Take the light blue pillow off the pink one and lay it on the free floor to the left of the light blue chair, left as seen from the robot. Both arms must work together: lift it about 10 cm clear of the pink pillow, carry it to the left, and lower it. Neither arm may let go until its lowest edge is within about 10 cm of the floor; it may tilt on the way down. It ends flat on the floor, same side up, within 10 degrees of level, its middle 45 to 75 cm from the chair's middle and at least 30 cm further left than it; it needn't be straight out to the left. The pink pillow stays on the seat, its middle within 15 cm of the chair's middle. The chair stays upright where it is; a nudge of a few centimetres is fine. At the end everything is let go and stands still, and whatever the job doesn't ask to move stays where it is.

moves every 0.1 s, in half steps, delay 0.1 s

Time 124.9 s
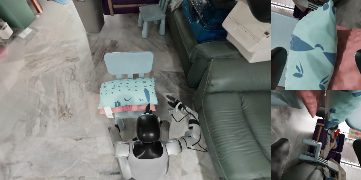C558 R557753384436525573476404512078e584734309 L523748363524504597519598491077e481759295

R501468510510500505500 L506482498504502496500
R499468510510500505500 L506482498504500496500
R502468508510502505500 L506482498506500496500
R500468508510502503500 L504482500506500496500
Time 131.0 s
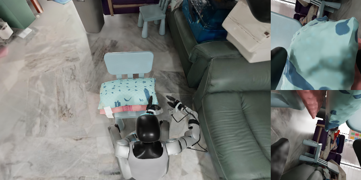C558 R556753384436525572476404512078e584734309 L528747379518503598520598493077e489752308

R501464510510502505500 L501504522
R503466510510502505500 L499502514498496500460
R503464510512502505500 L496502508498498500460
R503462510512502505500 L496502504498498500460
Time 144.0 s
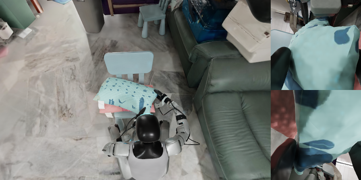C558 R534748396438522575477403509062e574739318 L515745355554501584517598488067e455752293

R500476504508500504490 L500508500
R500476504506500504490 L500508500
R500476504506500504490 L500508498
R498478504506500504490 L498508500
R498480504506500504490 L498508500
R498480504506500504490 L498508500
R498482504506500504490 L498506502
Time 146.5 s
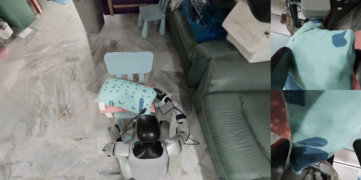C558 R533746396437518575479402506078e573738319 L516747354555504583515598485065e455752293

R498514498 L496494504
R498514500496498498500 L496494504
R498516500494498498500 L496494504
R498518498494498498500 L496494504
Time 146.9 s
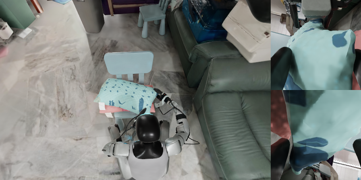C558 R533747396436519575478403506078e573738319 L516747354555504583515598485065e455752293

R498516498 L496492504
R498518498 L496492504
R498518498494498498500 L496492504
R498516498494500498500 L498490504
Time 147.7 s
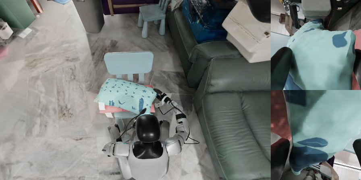C558 R533748396436520574478403507078e573738319 L516748354555505583514598484064e454752293

R500514498 L498490504
R500514498 L496490504
R500512498 L496490504
R500512498 L498490504
R498512498 L496490504
R500512498 L496490504
R500510498 L498488504
R500510498 L498488504
R500512498 L496488504
R500510498 L496488504
R500510498 L496488504
R500510498 L496488504
R500510498 L496488504504498496490
R500510498 L498488504
R500510498 L498490504
R500510498 L498490504
R500510498 L498490504
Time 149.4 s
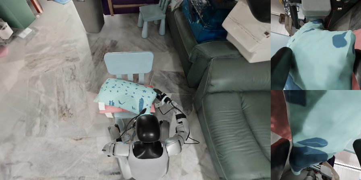C558 R533748396436520574478403507078e573738319 L516748354556505583515598484064e454752293

R500510498 L498490504
R500510498 L498490504
R500508498 L498490504
R500508498 L498492504
R500506498 L498492502
R500506498 L498492502
R496508500498498498500 L498492502
R492510502500496498500 L498492502
R490512501 L498492502
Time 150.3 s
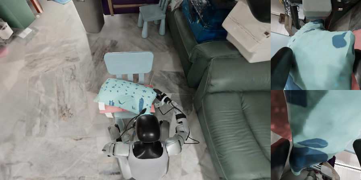C558 R532748397435520574478403507078e573738320 L516748354555505583515598484063e454752293

R490514501500496496500 L498494502
R494512502500498494500 L498494502
R496510502 L498496502
R496508500 L500496502
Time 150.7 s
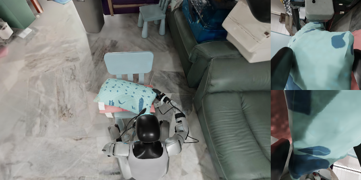C558 R531749397434520573477403505078e572738321 L516747354555504583516598484062e454752293

R496506502
R496506502498500498460
R498508500498500498460
R500506500498500498460
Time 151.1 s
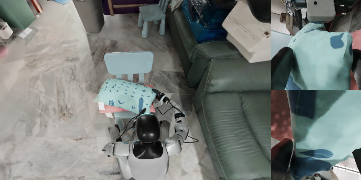C558 R530749397434520573477403506068e571738321 L515747354555504584516598485062e455752293

R498504500498498498460
R498504498500498498460
R500504498500500498460
L500500500502500500517
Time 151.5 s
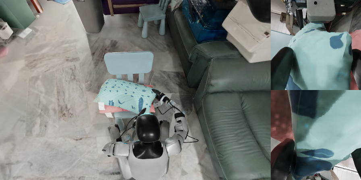C558 R530749397434520573477403506067e571738321 L515747354555504584516598485061e455752293

R500504498 L500500500502500500517
R500504498 L500498500500500500514
R500506498
R500506498
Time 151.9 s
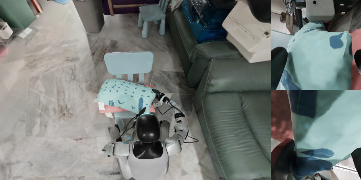C558 R530749397435520573477403506066e571738321 L515748355554505584515598485077e455752293

R500506498 L502496498
R500506498 L502496498
R500506498 L500496500
R500506498 L498496502502498498500
R500504498 L498496504
R500504498 L496496504502496498500
R500504500 L496498506
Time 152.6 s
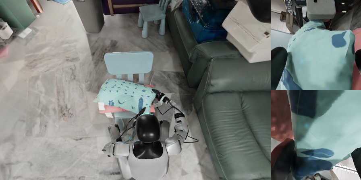C558 R530749397435520573477403506066e571738321 L515747355553504584516598485077e455752293

R500504500 L496498506502494500500
R500504500 L496500506
R502504500 L498500504500494500500
R500504500 L500502502e508506494
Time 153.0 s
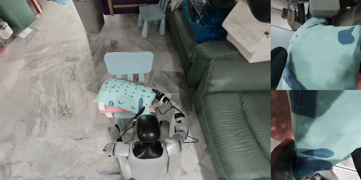C558 R530749397435520573477403506066e571738321 L514747356550503586517598486077e456753293

L498500504500496500500
R502504500 L498500504
R500504500 L498500504500496500500
R500504500 L498500502500498500460
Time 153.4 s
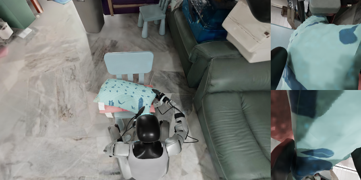C558 R530749397435520573477403506066e571738321 L514747357549504587517598486077e457754293

R502504500 L498500502500498500460
R502504500 L498498500502500498460
R502504500 L498498500502500498460
R502504500 L498498500502500498460
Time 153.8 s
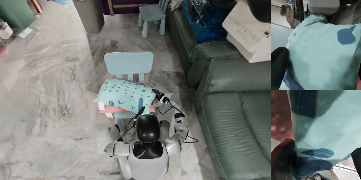C558 R530749397435520573477403506066e571738321 L514747357549504587517598486072e457754293

R502504500 L498498500502498498460
R502504500
R502504500
R502504500
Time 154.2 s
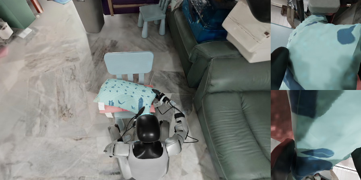C558 R530749397435520573477403506066e571738321 L514747357549504587517598486071e457754292

R502504500
hold
hold
hold
hold
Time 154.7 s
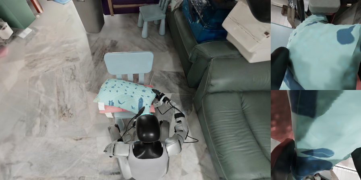C558 R530749397434520573477403506066e571738321 L513747357548503588517598487071e457754292

R492500492498496498490 L500496502
R485494483498490498490 L500494502
R483492481500490498490 L500494502
R479488479500490500490 L496486500500500502490
R473482478500490502490 L492480498
R465468478500488504490 L486466495502500506490
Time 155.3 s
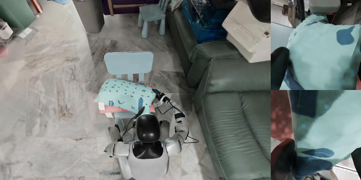C558 R530748397435521573476403507066e572738321 L513746356548504588519597486071e457754293

R461454478504488506490 L482456495506500506490
R465440484506488508490 L484444501506500506490
R469434490506488508490 L490436507506498506490
R468426496506488508490 L489430513508498506490
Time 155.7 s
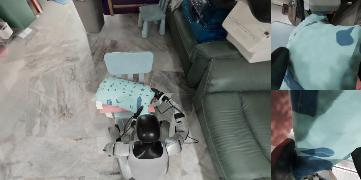C558 R527740396434520573477403506066e571737321 L511739356547504588516598487071e456752295

R466424498506488508490 L487430513508498506490e512492539
R464426500506488508490 L485432515508498506490e510490539
R462428502506488508490 L483432519508498508490
R460434504505488510490 L481436519508498508490
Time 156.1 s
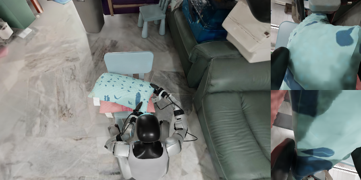C558 R524728399433516572479402503066e569733325 L508727358546503589514598489071e457751302

R460442504506488508490 L481444519506498508490
R464456500504488506490 L485456515504500506490
R468462498504488506490 L487462513
R472476492502490504490 L492476508e503494510
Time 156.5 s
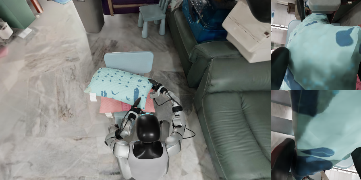C558 R521721402432514572482402502066e567729329 L505720361545503589512599491071e457747308

R477484489504490504490 L496484504e506500504
R481486487504490504490 L500490502
R481484487504490504490 L502490504506500504490
R481488487504490504490 L502490502
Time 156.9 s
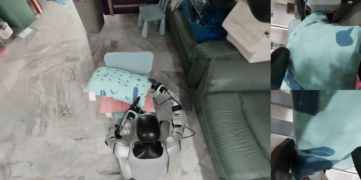C558 R521720402431514571482402502066e566728329 L505719361545504589512599490071e457747309

R481486487504490504490 L502490502
R481486487504490504490 L502490502506500504490
R481486487504492504490 L502490502
R481486487504492504490 L502490502
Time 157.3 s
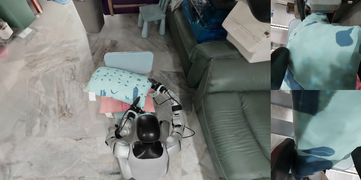C558 R520720402431514571482402502066e566728330 L505719361545504589512599490071e458747309

R481486487504492504490 L502492502
R483488487504490504490 L502492502
R483488487504490504490 L502492502
R469490486506488502490 L494498502506500500490
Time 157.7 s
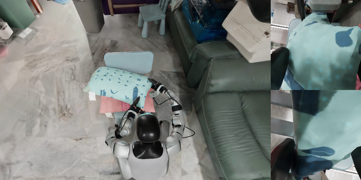C558 R520720402431514571482402502066e566728330 L505719361544504590512599490071e457748308

R459492486508488498490 L484504499508498498490
R449492485508486496490 L476506499508496496490
R447492485510486497490 L476504499510496497490
R447490485510486497490 L476504499510496497490
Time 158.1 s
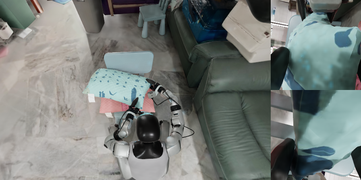C558 R516722402430515570479402500066e564728330 L501722361542500591515599493070e455749302

R447492483510486497490 L474506498510498497490
R447490483510486497490 L474504498508498494490e493512453
R447492483510486497490 L476504497508498494490e499512456
R447488483510486497490 L476502497510496495490
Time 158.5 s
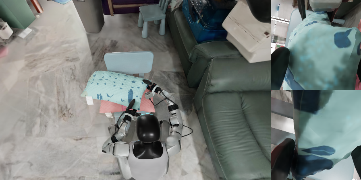C558 R511723401429516568475403497066e562728331 L496725360539496592520598495070e452751294

R445490481510484497490 L476502497510496497490
R445490481508486496490 L476504497508498496490
R447492481508486496490 L478504497508498496490
R447492477508486496490 L478502495508498496490e500502466
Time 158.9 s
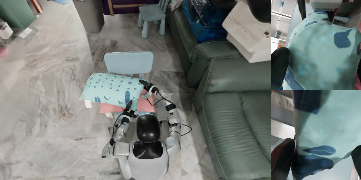C558 R505724401428517567471404493066e559728332 L492727359536492593523597499070e452752286

R445490477508484496490 L478502493508496496490e502502466
R445490475508484496490 L476502493508496496490
R445490475508484496490 L476500493508496496490
R447492473506484496490 L478500493508498498490
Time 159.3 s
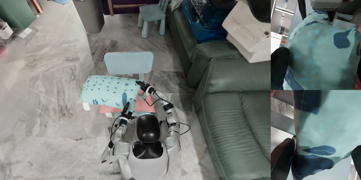C558 R499724400426518565468406490066e556727333 L488729357533488594527596503070e452751280

R445490473506484496490 L479498491508498498490
R446490471506484496490 L479498489506496498490e506498470
R446492471506484496490 L479498489506496496490e510500471
R446492469506484496490 L479498489506498496490
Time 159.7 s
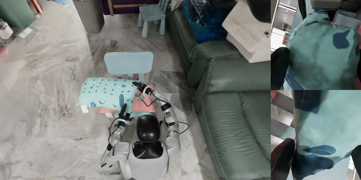C558 R494724398425519563466407487066e553727334 L483730355529485595529595506070e452750274

R446488469506484496490 L479496489506498498490
R448492467506484496490 L481496487506498496490
R448490467506484496490 L481494487506496498490
R448492467506484496490 L481494485504496498490
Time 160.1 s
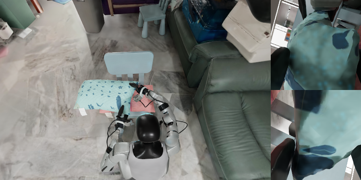C558 R488724396423520561464408485066e551726334 L479731353525483595531595509070e452749269

R446490465504482496490 L481494485504496496490
R448492465504482496490 L483494485504498496490e511496475
R450492465504484496490 L483494485504498496490e513498475
R450492463504484496490 L483494483504498496490
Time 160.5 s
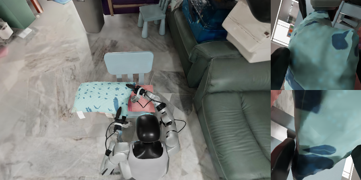C558 R483723393421521558463409482066e548726334 L475731351521481596533594511069e453748264

R448492461504484498490 L483494483504498498490
R448492461504482496490 L483494483504498498490
R450490461504482496490 L483492483504498496490
R450492461504482496490 L483494483504498496490
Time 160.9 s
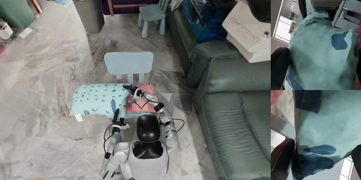C558 R477723391420522555461410480066e545725334 L472731348518480596533593513069e455746260

R452496459504484498490 L485496483502498496490
R450496459504484498490 L485494483504498496490e515494477
R452494461504484496490 L485494483504496496490e517496479
R452494459502482496490 L483494481502498496490
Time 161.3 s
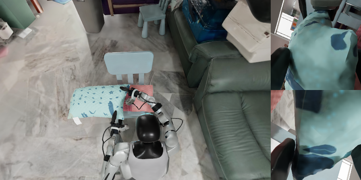C558 R472723388419523553460411478066e542725334 L468731345514479597535593515069e456744256

R452496457502482496490 L485494481502498496490
R452498457502482496490 L485496479502498496490
R452498457502482496490 L485496481502498496490
R452500457502484496490 L485496479502498494490
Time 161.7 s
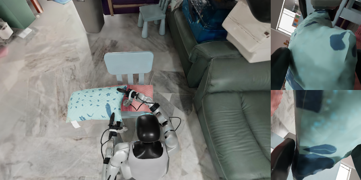C558 R467723385417525550459412477066e539724334 L465732341510479597535592517069e458742252

R455500455502484496490 L485498479500498494490e515490481
R455500455502484496490 L485496479502498494490e517490479
R454500457502484496490 L485496479502498494490
R457502455500484496490 L485498479500498494490
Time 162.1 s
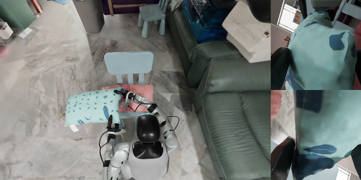C558 R463724381416527547458412476066e536723334 L462732338507479597537591518068e461740248

R457506455500484494490 L487500477500500492490
R457506453500484494490 L487500477500500492490
R459506456500486494490 L487500479501500490490
R461508454500486494490 L487502479501500490490
